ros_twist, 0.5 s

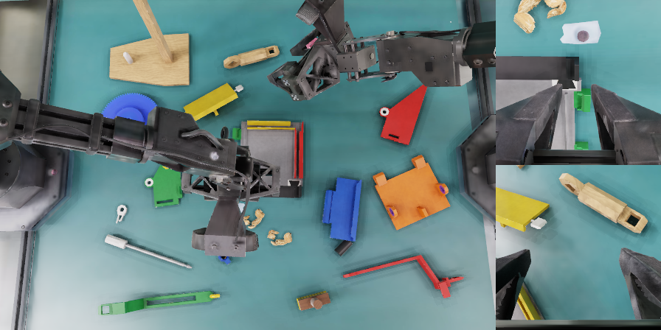R 185 -40 94, 28 68 -67, 78 -57 -25, 68. L -29 49 53, 0 1 -100, 3 100 1, 20. Camera -156 -7 792, 22 4 -97, 0 -100 -5

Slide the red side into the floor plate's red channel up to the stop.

right_twist: {linear: {x: -0.006, y: -0.088, z: -0.016}, angular: {x: -0.17, y: 0.32, z: -0.61}}
right_gripper: {position: 0.069}
left_twist: {linear: {x: 0.000, y: 0.000, z: 0.000}, angular: {x: 0.00, y: 0.00, z: 0.00}}
left_gripper: {position: 0.020}
